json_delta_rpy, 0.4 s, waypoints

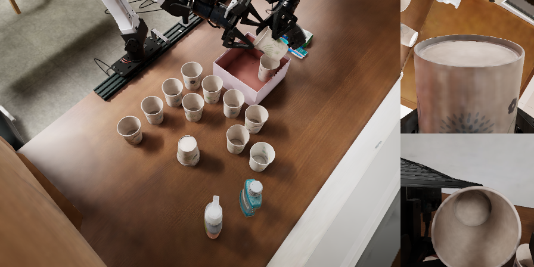R 371 -79 256, 94 25 -23, 26 -96 2, 92. L 407 -70 247, 24 -97 -3, 46 9 88, 66. Camera 665 -661 871, -30 35 -89, 76 65 0

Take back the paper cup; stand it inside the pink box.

{"right": {"position": {"x": 7.8, "y": -2.3, "z": 8.5}, "rotation": {"roll": 0.5, "pitch": -1.1, "yaw": -1.6}, "grip": 0.97}, "left": {"position": {"x": -0.2, "y": 0.0, "z": 3.1}, "rotation": {"roll": -0.2, "pitch": -0.6, "yaw": -0.1}, "grip": 0.64}}
